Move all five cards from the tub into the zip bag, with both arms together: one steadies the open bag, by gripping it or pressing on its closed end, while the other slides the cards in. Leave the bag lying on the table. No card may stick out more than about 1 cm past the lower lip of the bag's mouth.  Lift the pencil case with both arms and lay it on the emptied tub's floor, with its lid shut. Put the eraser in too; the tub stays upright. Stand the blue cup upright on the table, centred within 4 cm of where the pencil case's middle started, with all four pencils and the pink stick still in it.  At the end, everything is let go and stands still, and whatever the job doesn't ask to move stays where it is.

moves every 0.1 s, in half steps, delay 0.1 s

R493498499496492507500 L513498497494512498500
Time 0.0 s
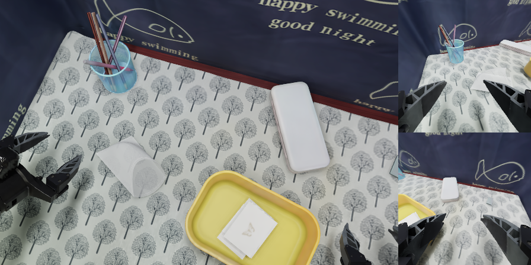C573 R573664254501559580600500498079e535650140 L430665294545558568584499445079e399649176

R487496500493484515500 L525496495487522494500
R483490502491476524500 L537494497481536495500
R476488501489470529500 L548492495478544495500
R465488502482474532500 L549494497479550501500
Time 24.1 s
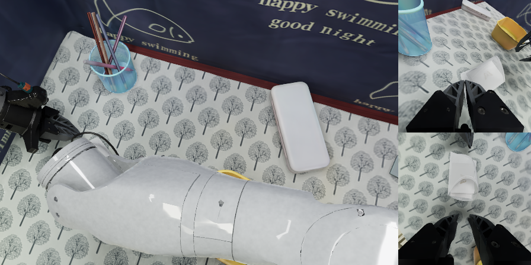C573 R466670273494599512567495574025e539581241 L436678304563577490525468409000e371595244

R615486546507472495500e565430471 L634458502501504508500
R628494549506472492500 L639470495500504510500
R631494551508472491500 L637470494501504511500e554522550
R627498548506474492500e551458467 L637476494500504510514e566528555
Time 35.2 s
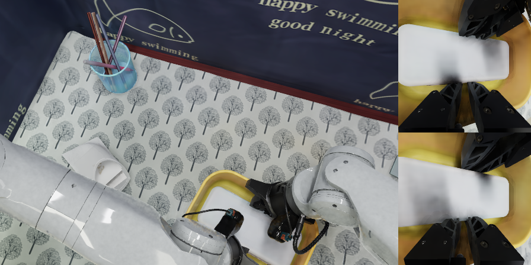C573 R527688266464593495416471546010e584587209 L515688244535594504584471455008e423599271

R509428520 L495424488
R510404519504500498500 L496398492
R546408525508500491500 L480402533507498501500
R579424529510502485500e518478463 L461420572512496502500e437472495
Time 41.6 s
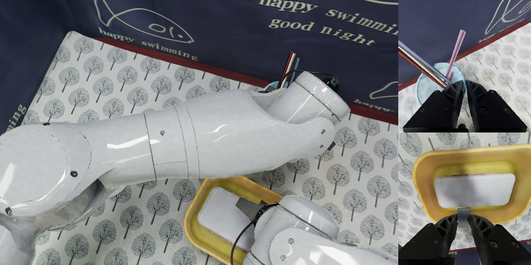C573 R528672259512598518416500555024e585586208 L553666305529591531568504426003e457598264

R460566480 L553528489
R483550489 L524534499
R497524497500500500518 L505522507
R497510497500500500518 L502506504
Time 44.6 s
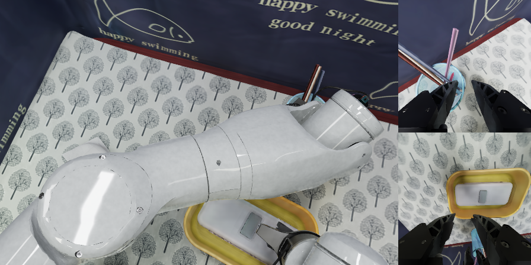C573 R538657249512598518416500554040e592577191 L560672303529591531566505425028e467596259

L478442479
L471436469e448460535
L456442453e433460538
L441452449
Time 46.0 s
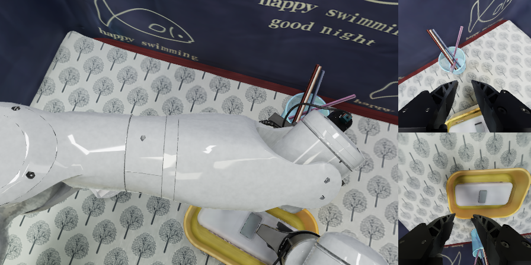C573 R538657249512598518416500554040e592577191 L545656291529590531566505425028e448588268

hold
hold
hold
hold
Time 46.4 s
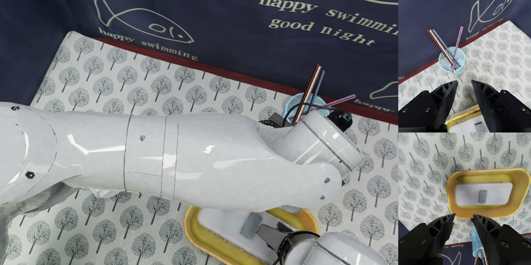C573 R538657249512598518416500554040e592577191 L545656291529590531566505425028e448588268

hold
hold
hold
hold
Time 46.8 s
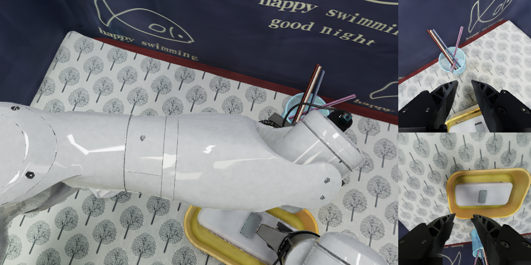C573 R538657249512598518416500554040e592577191 L545656291529590531566505425028e448588268

hold
hold
hold
hold
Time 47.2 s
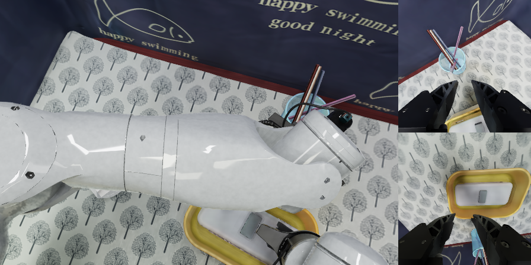C573 R538657249512598518416500554040e592577191 L545656291529590531566505425028e448588268

done
